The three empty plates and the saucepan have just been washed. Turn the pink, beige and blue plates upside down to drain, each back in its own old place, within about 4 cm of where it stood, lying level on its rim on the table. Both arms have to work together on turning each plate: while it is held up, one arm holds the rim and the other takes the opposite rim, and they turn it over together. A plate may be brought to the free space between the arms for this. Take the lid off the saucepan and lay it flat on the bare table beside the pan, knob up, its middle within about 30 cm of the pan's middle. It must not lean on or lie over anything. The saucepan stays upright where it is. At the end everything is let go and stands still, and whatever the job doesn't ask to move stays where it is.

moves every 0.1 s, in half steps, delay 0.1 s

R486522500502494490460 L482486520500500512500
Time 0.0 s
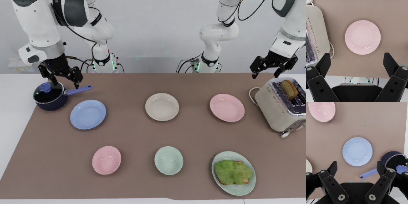C554 R416644369494600496401495513088e411590490 L618636376505600501400505496088e613591492

R472542502504488480460 L464474540498498524500
R466552502504486476460 L456466552498498530500
R454562500504484470469 L454456570498498534500
R454566500504482468484 L452452582498498538500
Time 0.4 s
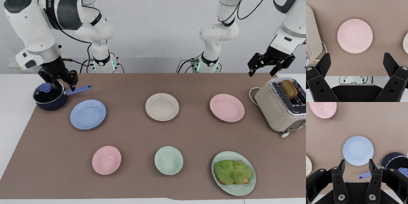C554 R411651369505600499400505506044e410591489 L611632380491600500401491495088e614590496

R462558498502482470493 L456460580498500534500
R462560498502482470500 L456460582498500536500
R464562498502482468500 L450462584496500538500
R468556498502484470500 L454466576498500536500
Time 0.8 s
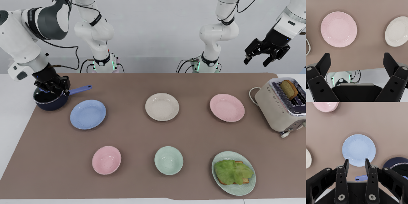C554 R406659370517599503401517498040e407591487 L605626388476597499403476494088e614589503

R464560498502482470500 L454466580496500536500
R462562498504482468500 L450462582496500538500
R466554500504482470500 L454466576496500536500
R466558500504482468500 L452464580496500538500
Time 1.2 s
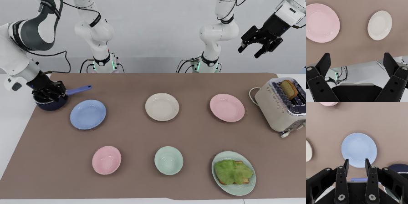C554 R400668370530595507405530490040e404593482 L597620396460591497409460494088e614589512

R466558498504482466500 L448462584496500540500
R472550496504484468500 L454466578496500536500
R472554494504482468500 L452464580496500536500
R474558492504480466500 L448462582496500540500
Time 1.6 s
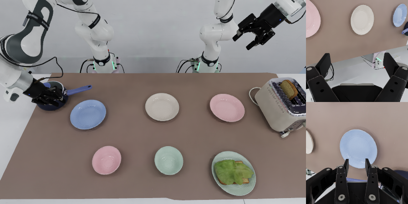C554 R395678372542590513411543484040e400597476 L590614405445583496417445494088e614589521

R480552490504482468500 L450466576498500536500
R480560490504482466500 L468478560498500526500
R482568490504480462500 L482488542498498516500
R488554490504484468500 L488494528500500510500
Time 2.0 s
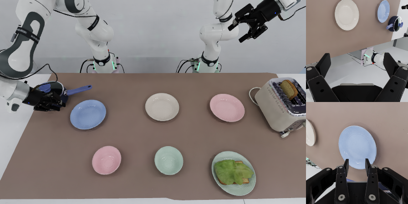C554 R392688373553582521421556478040e395602468 L585611412435576495424435495088e614590528

R492558490504484468500 L492496518500500508500
R498554488502484468500 L492496514500500508500
R502548488502484468500 L492494514500500508500
R502530488500488476500 L494496514500500506500
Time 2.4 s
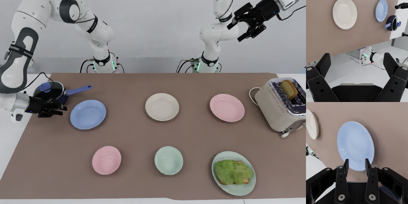C554 R391698374561574528431567474040e390609461 L585611413433575495426433494088e614590529

R502526486498494482500 L498496512
R504518486498496488500 L498496510
R508514490496498492500 L498498506
R508512490496500492500
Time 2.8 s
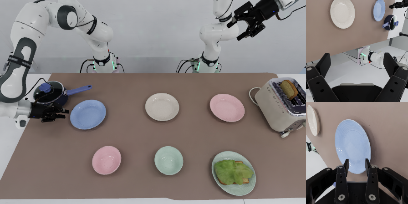C554 R391704374564571531435571472040e388613457 L584610415432573495427432495088e614591531

R506512490496500494500
R506514490496502494500
R506518492496502494500
R506520492496502494500
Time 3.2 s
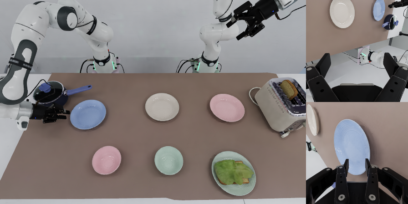C554 R391706374564570531435571472040e387614456 L584610415432573495427432495088e614591531

R506518494496502494500
R506512494496502494500
R506506494496502494500
R506502494496502494500
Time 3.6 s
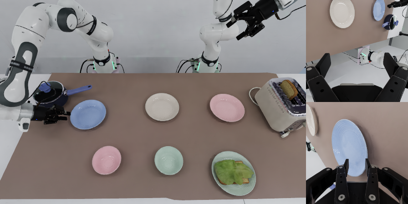C554 R391708374564570531435571472040e387615455 L584610415432573495427432495088e614591531

R506500494496502494500
R506500494496502494500
R506500496496502496500
hold
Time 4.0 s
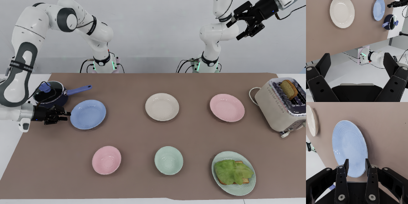C554 R392708373565570530436572472040e387615455 L584610415432573495427432495088e614591531

hold
hold
hold
hold
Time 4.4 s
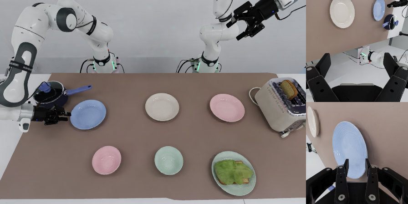C554 R392708373566569529437572472040e387615455 L584610415432573495427432494088e614591531

hold
hold
hold
L500496498
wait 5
